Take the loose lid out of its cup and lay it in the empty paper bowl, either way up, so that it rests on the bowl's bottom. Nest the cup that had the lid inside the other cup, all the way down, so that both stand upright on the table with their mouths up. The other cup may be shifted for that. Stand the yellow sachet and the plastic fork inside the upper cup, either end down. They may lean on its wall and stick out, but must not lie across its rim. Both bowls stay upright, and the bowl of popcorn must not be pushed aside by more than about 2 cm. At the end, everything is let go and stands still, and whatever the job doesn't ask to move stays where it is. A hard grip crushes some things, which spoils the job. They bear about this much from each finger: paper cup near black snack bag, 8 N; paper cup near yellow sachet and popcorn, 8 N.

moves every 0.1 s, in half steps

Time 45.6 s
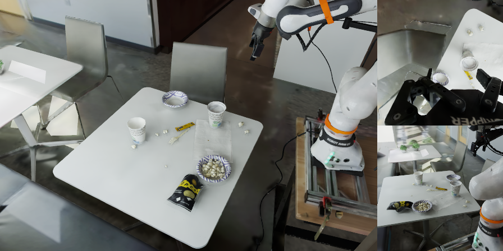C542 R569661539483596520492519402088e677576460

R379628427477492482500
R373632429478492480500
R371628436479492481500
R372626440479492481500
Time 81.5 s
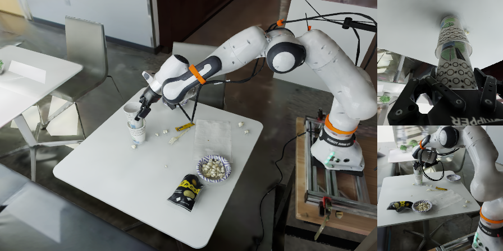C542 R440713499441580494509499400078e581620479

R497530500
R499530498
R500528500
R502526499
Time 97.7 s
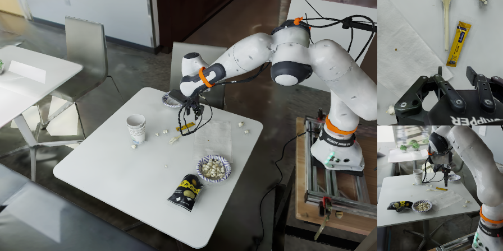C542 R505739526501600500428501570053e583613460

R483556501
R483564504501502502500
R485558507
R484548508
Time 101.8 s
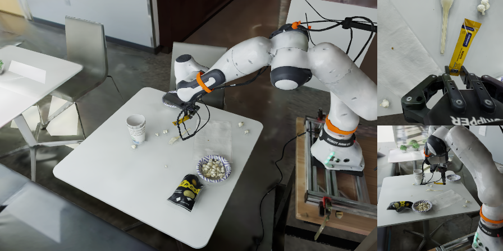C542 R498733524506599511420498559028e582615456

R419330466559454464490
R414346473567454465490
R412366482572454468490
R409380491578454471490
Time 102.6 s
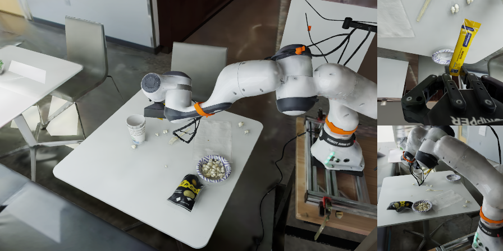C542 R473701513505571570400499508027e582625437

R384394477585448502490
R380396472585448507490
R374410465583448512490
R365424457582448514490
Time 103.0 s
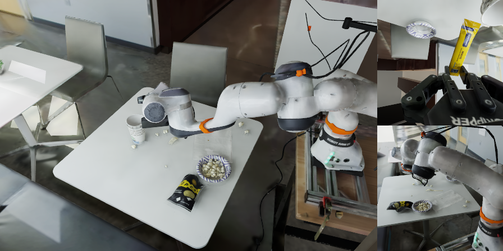C542 R458693510483543589402499481027e583635428

R375454456568458516490
R386478455554466515490
R415480461539478512490
R436470467527486511490
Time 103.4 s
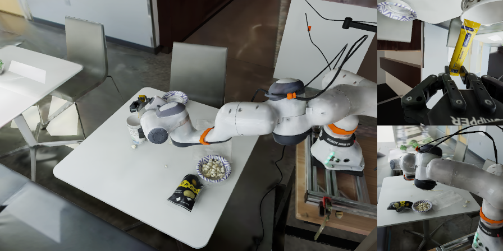C542 R447695508469524592405502468027e581648427

R454456473519490510490
R464448476516492510490
R471446475513494510490
R474450472512494508490
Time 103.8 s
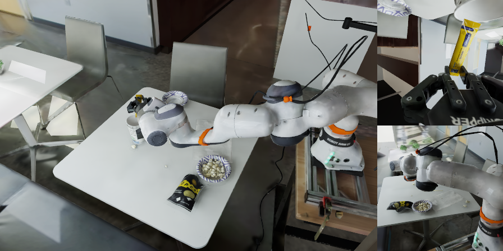C542 R444693507466520592406501465027e580651429

R479462475511496507490
R490478485507498505490
R500492494
R504500499
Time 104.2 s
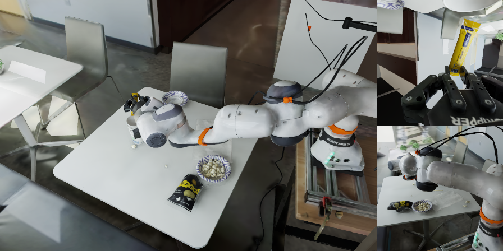C542 R441689504464516592407500463027e580651429

R507502502
R506500500
R503498500
R503498500
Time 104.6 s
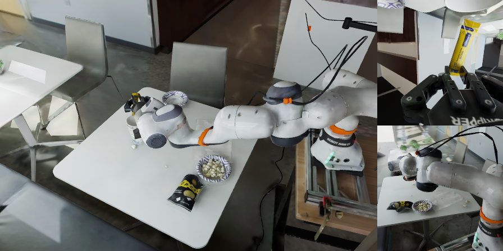C542 R441689504464515592407500464027e580652429

R502498499
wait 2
R498510501
R494520502
R488536502
R483552504
R483570504
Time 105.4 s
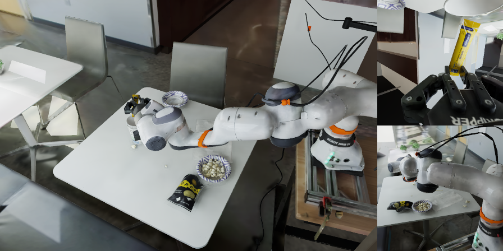C542 R441691504465515592407500464027e580653430

R484580506
R485586504e481540552
R487586503e482540554
R487576500
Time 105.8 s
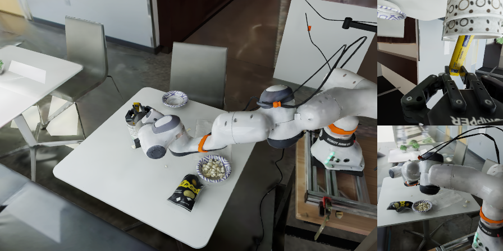C542 R441704504465515593406501465027e578659434

R486564502
R490550501
R496542501
R502534499
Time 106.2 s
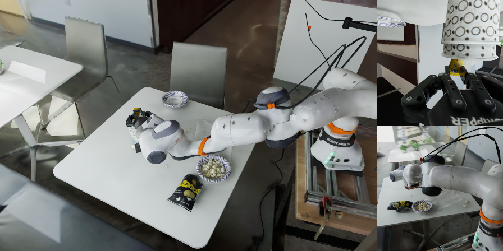C542 R440710504465515592407500464027e577663438

R509528498e498494507
R506520498499500498514e497490505
R506516500497500500509
R503508503494502500509
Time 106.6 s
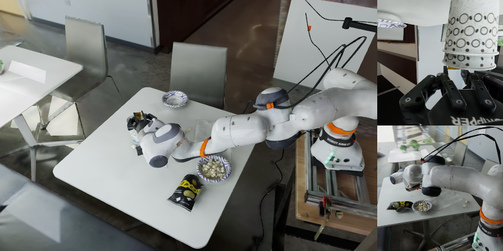C542 R441713504464513592407501464033e577664438

R501504504493502498500
R501504504493502498500
R501504504493502498500
R501504504
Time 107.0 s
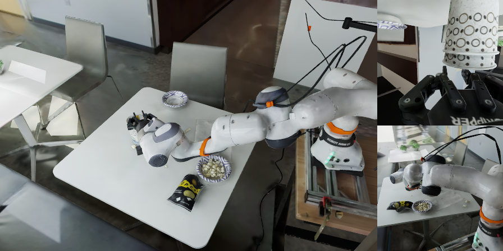C542 R441713504465514592407500464036e577663438

hold
hold
hold
hold
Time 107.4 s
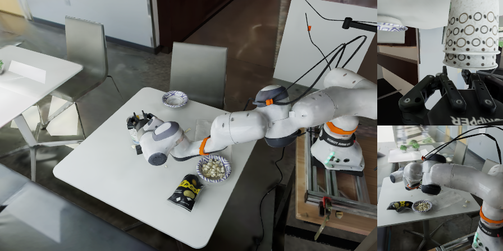C542 R441714504465516592406499465036e577662438

hold
hold
hold
hold
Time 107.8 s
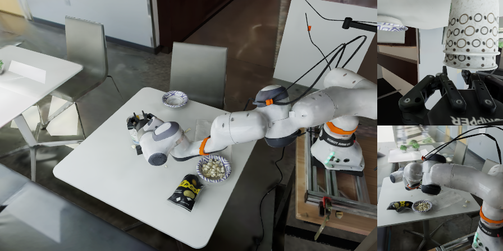C542 R442714504465516592406500465036e577661438

R504470492492500496500
R510442484484500493500
R516434482459500485516
R526438481435500476516
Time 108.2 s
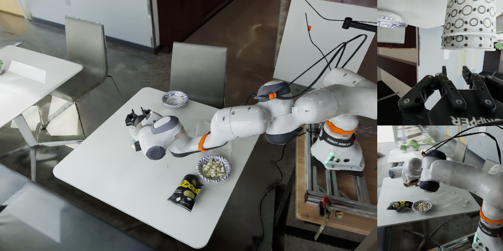C542 R441707503466524591406501465043e577654438

R534458485417500470514
R538472486408500468500
R541490487408492462500
R542502485411482460500
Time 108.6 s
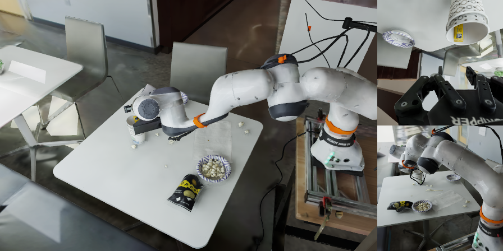C542 R444700502474563573407503464052e578632444

R548516486423468455500
R554528483433458452500
R560542481448448450500
R564552480456442448500
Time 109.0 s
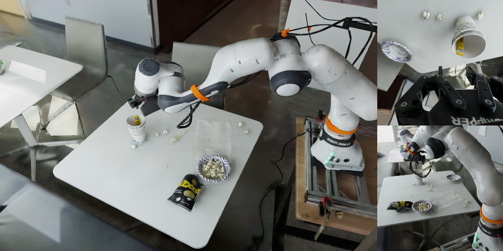C542 R449700501479587545419511442052e580621457

R567560480466434450500
R567562483472430451500
R567564486478428456500
R568566488480426457500
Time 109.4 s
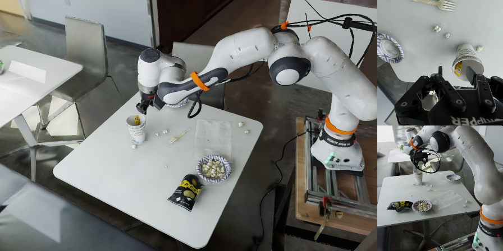C542 R454705500486595530446518418052e580618464

R569568489484426459500
R569568492485424460500
R569568492487424459500
R569566495488424461500
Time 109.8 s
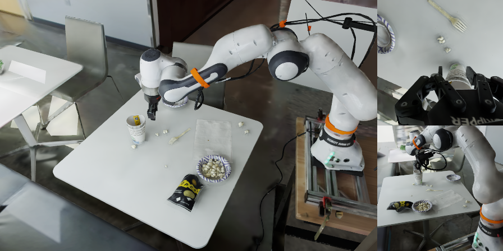C542 R462713498496598519493519402052e581618470

R567568496488424461500
R565572500491424461500
R565580503493424461500
R563584507495422463500
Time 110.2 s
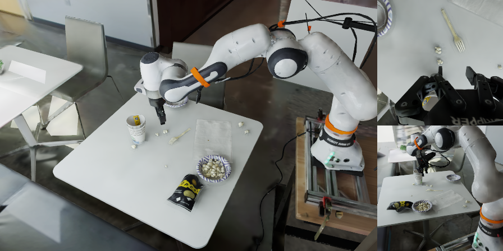C542 R469717497506599515532513406052e581619472

R565594506496422461500
R568600506498422463500
R566604507503438469500
R565606506508454475500
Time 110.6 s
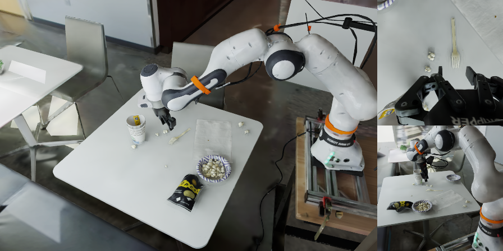C542 R477729496517597520571502429052e579622473

R550582507507474484500
R535560507505488491500
R521540509
R513530510
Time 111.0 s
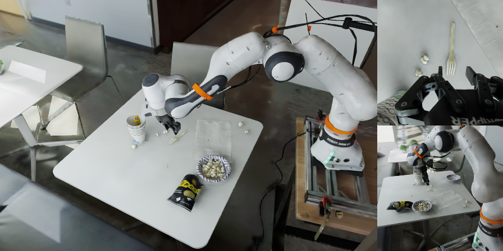C542 R481734496520595523577499436052e579623473

R513528510
R513528510
R512526511
R508520509
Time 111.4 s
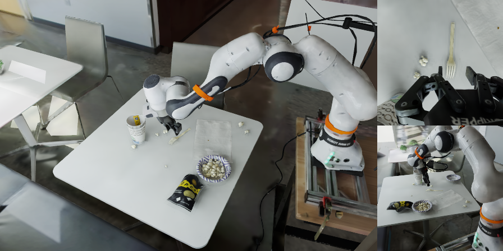C542 R482736497521595523577499436052e579623473

R504512505
R499504498
R499498496
R498496494
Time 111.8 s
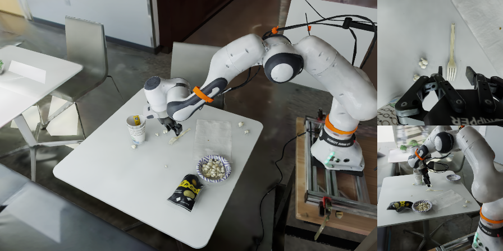C542 R483738498521595524577500436052e578624472

R499498496
R499498498
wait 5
R493518501
R484538503498504501500
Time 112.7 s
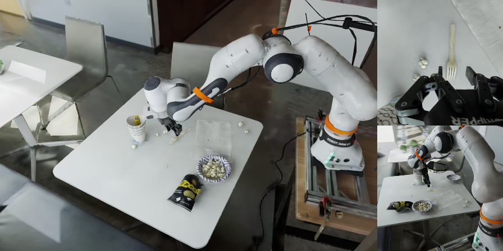C542 R483738497521595524576500435052e578624472

R485552504
R485564504
R488560505
R490550503
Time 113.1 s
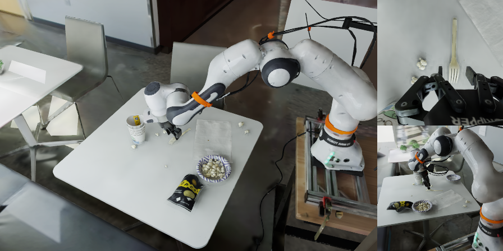C542 R482745498521595524575500434052e577629473

R494536502
R500526500
R504520499
R507516499
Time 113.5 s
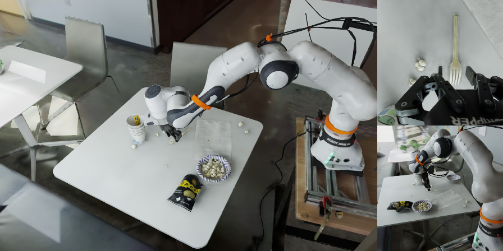C542 R482748498521595524575500434052e576631473

R507516499
R508514501
R507512499500502500460
R506510500500502500460
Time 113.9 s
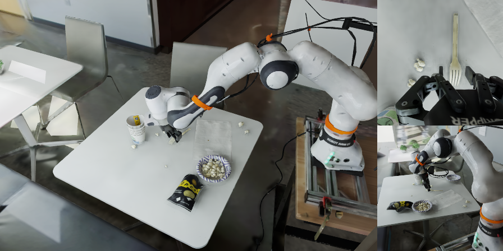C542 R483749498520595523575500434044e576631473

R506510500500500500460
R506510500500500500460
R506508500500500500471
R506508500500500500476
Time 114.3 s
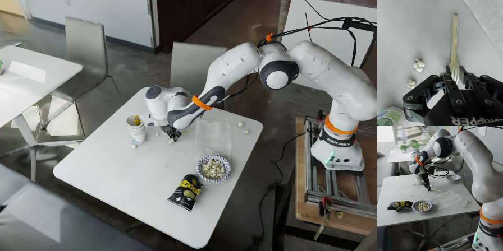C542 R483749498520595523575500434023e576631473

R504508502500500500476
R504508502500500500476
R506508500
R504508502
R504508502
R504508502
R504508502
R506508500
R504508502
R504508502
R504508502
R504508502
R504508502
R506508500
R504508502
R506508500
R504508502
R504508502
R506508500
R504472502
R503438500
R492392499492508506490
